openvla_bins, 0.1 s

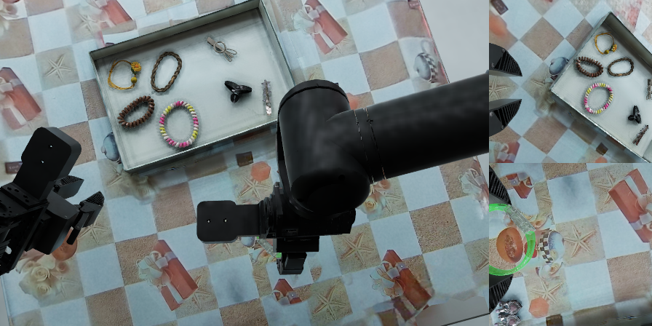R 56 100 960, -6 22 97, -5 -98 21, 74. L -222 44 916, 23 -16 96, 83 55 -11, 27. Camera 1018, 0 -21 -98

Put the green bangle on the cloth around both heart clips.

129 121 127 128 131 143 171 128 128 128 128 128 128 75
